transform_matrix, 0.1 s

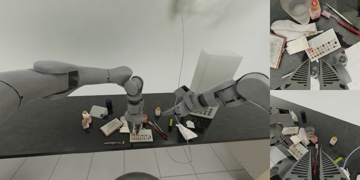R 389 -154 202, 51 43 -75, 65 -76 0, 25. L 342 34 78, 0 0 -100, -43 -90 0, 29. Base. Camera -116 26 650, 86 1 -50, 2 -100 1
right matrix: 0.569 0.649 0.505 0.389 0.483 -0.761 0.433 -0.154 0.665 -0.002 -0.746 0.202; gripper: 0.025
left matrix: 0.903 -0.430 0.001 0.342 -0.430 -0.903 -0.002 0.034 0.002 0.001 -1.000 0.078; gripper: 0.029
base: 0.000 0.000 0.000

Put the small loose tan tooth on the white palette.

right matrix: 0.569 0.649 0.505 0.389 0.483 -0.761 0.433 -0.154 0.665 -0.002 -0.747 0.202
left matrix: 0.902 -0.431 0.001 0.342 -0.431 -0.902 0.000 0.034 0.001 -0.001 -1.000 0.078
base: 0.010 0.000 0.000
